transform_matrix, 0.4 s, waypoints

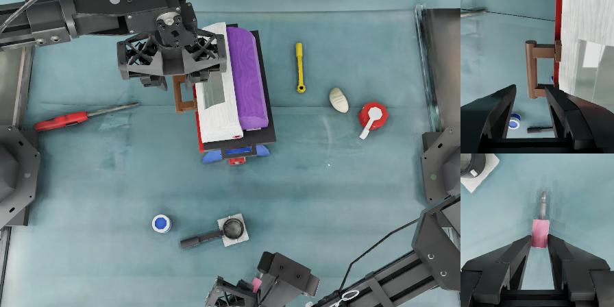R -207 -41 35, 35 -3 -93, -43 -89 -14, 14. L 125 91 186, 1 6 -100, 12 -99 -6, 28. Camera -155 2 783, 26 0 -97, 1 -100 0
right matrix: 0.828 -0.434 0.354 -0.207 -0.454 -0.890 -0.030 -0.041 0.328 -0.136 -0.935 0.035; gripper: 0.014
left matrix: 0.992 0.123 0.007 0.125 0.122 -0.991 0.059 0.091 0.014 -0.057 -0.998 0.186; gripper: 0.028

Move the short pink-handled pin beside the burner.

right matrix: 0.823 -0.433 0.368 -0.207 -0.463 -0.886 -0.008 -0.043 0.330 -0.164 -0.930 0.026; gripper: 0.000
left matrix: 0.992 0.123 0.006 0.125 0.122 -0.991 0.062 0.091 0.014 -0.061 -0.998 0.185; gripper: 0.030
